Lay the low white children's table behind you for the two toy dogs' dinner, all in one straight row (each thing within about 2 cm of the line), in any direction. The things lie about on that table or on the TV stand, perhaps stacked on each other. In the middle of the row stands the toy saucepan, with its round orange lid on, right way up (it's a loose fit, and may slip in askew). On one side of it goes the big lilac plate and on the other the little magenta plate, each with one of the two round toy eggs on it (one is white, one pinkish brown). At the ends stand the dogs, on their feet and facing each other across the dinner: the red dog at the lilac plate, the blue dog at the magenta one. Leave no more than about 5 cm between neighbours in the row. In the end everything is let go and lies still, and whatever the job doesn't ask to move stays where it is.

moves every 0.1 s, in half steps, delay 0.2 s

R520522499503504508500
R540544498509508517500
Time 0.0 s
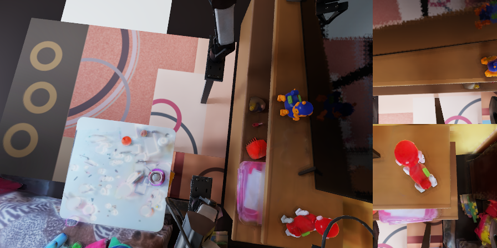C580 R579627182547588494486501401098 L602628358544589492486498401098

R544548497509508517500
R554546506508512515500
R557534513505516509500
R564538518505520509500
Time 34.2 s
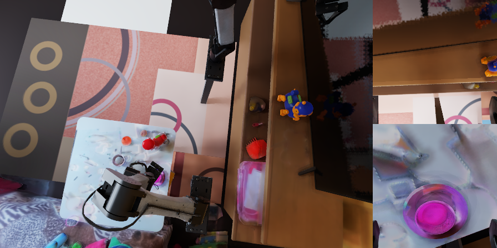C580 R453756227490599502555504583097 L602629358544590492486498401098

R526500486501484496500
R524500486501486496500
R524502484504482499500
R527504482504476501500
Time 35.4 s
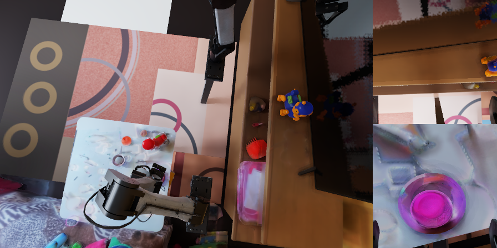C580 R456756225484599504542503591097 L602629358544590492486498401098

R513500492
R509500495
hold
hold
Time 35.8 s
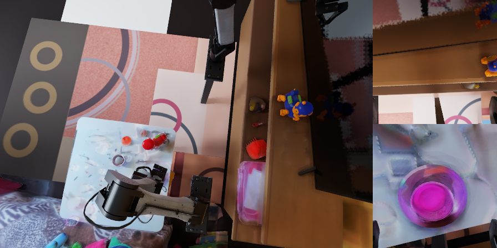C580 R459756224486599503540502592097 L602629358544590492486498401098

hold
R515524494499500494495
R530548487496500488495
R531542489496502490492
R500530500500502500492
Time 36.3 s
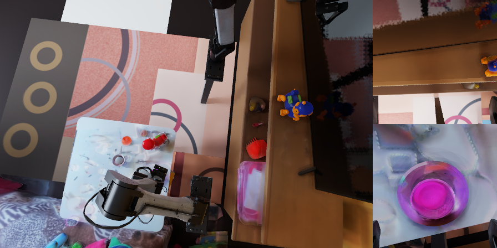C580 R463760222491600502539502592093 L602629358544590492486498401098

R475522510503502508492
R471526511503502508492
R475526508503502506492
R479522507503502506493
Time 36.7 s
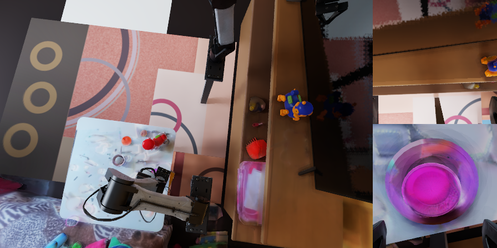C580 R463765222491600502539502592081 L602629358544590492486498401098

R479518509503502506500
R478514512503504506500
R472510513503504508500
R476504512503504508500
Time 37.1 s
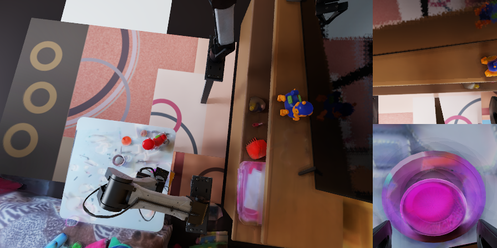C580 R461768222490599502539502592075 L602629358544590492486498401098

R483502509503504506500
R489502506
R491502505
R491502505
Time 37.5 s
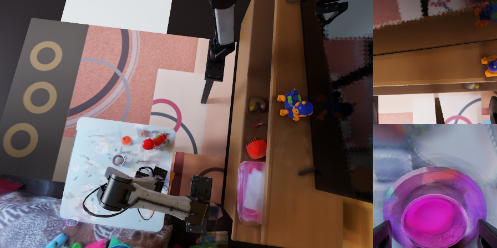C580 R459768223488599503538502592075 L602629358544590492486498401098

R489500508
R493500505500502502495
R495500505500502502495
R497500505500502500492
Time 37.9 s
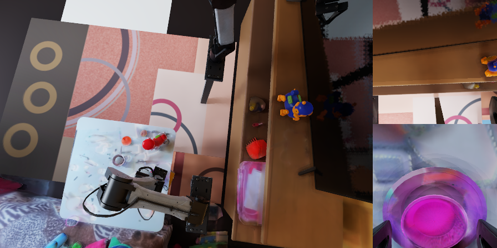C580 R459769223487599503539502592073 L602629358544590492486498401098

R498500502500502500492
R500500502500502500492
R502500502500502500492
R502500502500500500492
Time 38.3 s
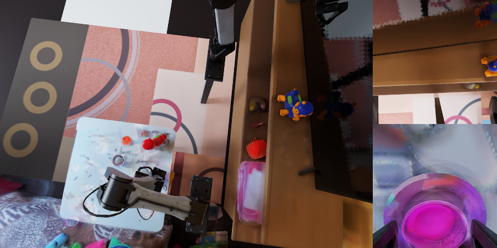C580 R458769223486599503539502592062 L602629358544590492486498401098

R502500500500500500492
R500500500500500500492
R500500500500500500492
R500500500500500500492
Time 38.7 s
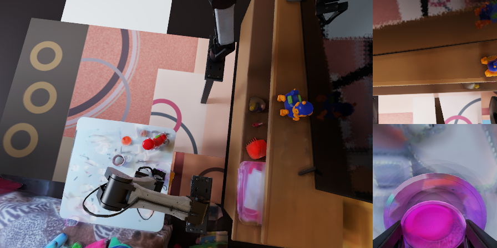C580 R458769223486599503539502592053 L602629358544590492486498401098

R500500500500500500495
R500500500500500500506
R500492500
R500484500
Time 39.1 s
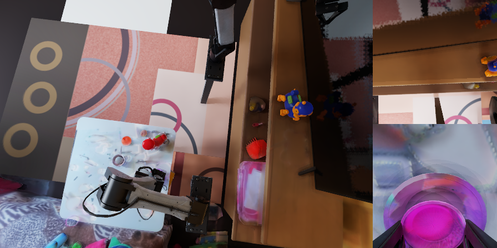C580 R458769223486599503539502592053 L602629358544590492486498401098

R496472501
R496460501
R492462503
R487474506
R492484503
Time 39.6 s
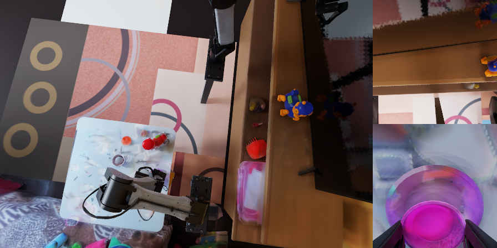C580 R458765223487599503539502592053 L602629358544590492486498401098

R496486503
R496486503
R494486503
R492490503
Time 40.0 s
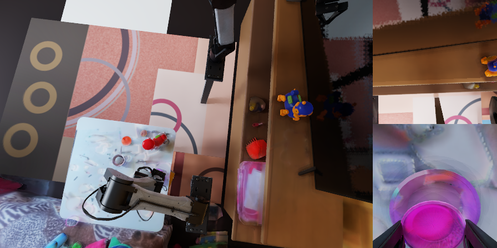C580 R458765223487599503539502592053 L602629358544590492486498401098

R494494503
hold
hold
hold
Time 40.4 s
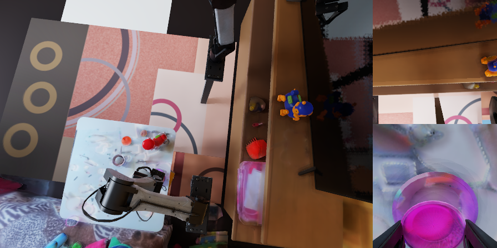C580 R457764223486599503539502592053 L602629358544590492486498401098

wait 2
R475494506500498502500
R450488514503496504500
R424488520503494506500
R404490523503490508500
R406494521503488504500
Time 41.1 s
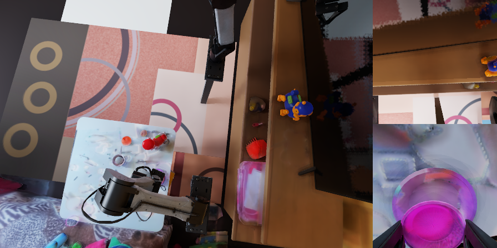C580 R455762224489599503539502592053 L602629358544590492486498401098

R410494518501486504500
R408494518501486504500
R403494517501484506500
R401494515501484506500
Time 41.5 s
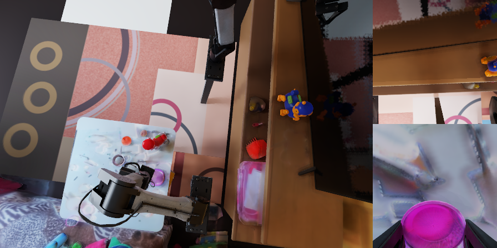C580 R443762228491600502537502593053 L602629358544590492486498401098

R403496513501482506500
R408502508501482504500
R414508505498482500500
R421516502498482498500
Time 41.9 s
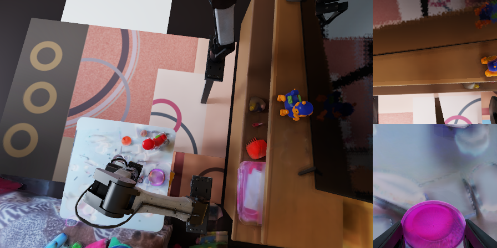C580 R427759233488599503533501595053 L602629358544590492486498401098

R427524501497482496500
R431528501497482496500
R429528499497482496500
R429532499495482497500
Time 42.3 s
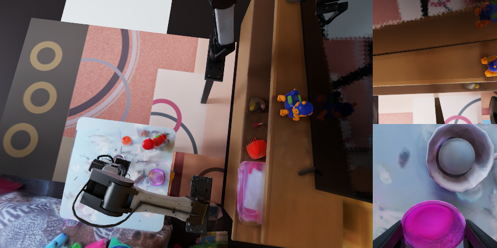C580 R414758237489599502528501596053 L602629358544590492486498401098

R429536497495482497500
R436550494495482495500
R444562491493482493500
R444556489495484497500
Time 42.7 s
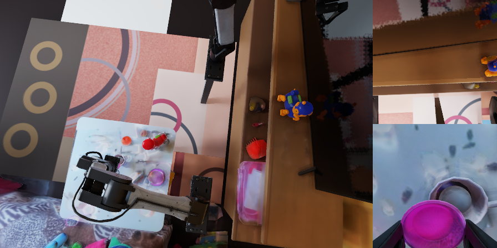C580 R402760241492600501523500597053 L602629358544590492486498401098

R446542488496486503500
R448530488497488505500
R455524487497488505500
R469536485497490505500
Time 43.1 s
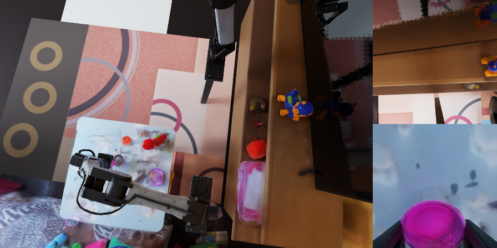C580 R393763243492600501519500598053 L602629358544590492486498401098

R483546480496490503500
R494552477496492501500
R500552476496492499500
R498550476496492499500
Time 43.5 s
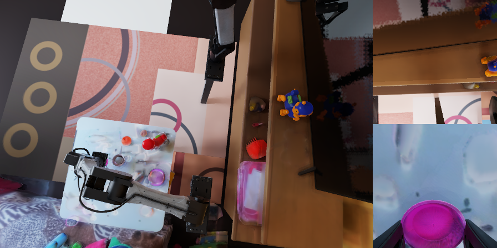C580 R388764244489599502518500598053 L602629358544590492486498401098

R494544477496492501500
R492538477496492503500
R488532478496492503500
R486530478496492503500
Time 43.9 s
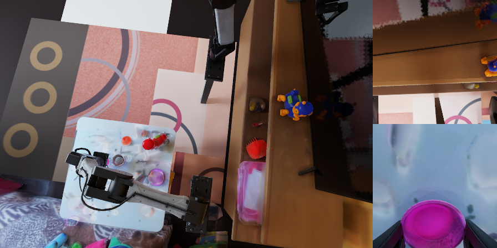C580 R388767244489599502518500598053 L602629358544590492486498401098

R490530477496492503500
R498532476496492501500
R502534473496492499500
R504534473496492499500
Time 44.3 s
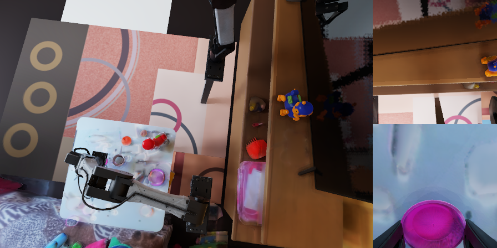C580 R386766245487599503518500598053 L602629358544590492486498401098

R502534473496492499500
R505528477496494499500
R500516486496496501520
R493502497498498502520
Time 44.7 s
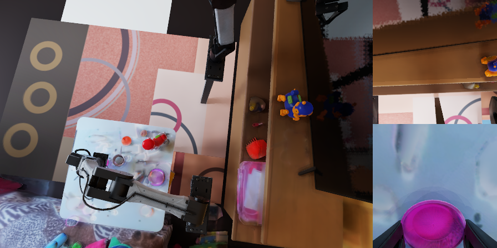C580 R387770242488599501515501599053 L602629358544590492486498401098

R490496504501500504512
R494496503
hold
R504500501
